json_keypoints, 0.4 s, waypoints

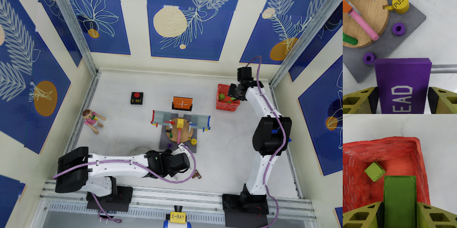R 538 -286 125, 51 -10 -85, -24 -97 -3, 31. L 159 24 100, 51 -26 -82, -69 -69 -21, 50. Camera -119 40 946, 52 2 -85, 7 -100 2
{"right": {"points": [476.3, -273.7, 226.9, 544.2, -261.1, 125.5, 531.9, -310.6, 123.9]}, "left": {"points": [97.6, 55.0, 198.4, 134.8, -0.5, 92.7, 182.7, 47.8, 107.1]}}

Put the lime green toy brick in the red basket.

{"right": {"points": [506.8, -263.0, 188.2, 576.6, -238.6, 91.6, 574.5, -278.4, 88.3]}, "left": {"points": [117.5, 41.4, 195.7, 141.5, 4.0, 82.0, 164.9, 42.3, 83.2]}}
